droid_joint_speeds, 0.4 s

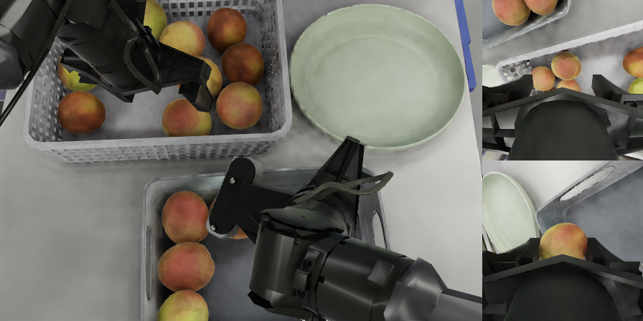R joints 57 98 -69 -39 65 12, 281 -75 99, 54 -22 -81, -72 37 -58, 51. L joints -19 114 -102 -14 70 0, 411 102 111, 14 -29 -95, 29 93 -25, 83. Camera 3 1 726, 47 2 -88, 1 -100 -2

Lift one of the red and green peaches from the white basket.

[0.00, 0.00, 0.01, -0.01, -0.01, 0.00, 0.45, 0.00, -0.01, 0.02, 0.01, -0.03, -0.01, 0.01]
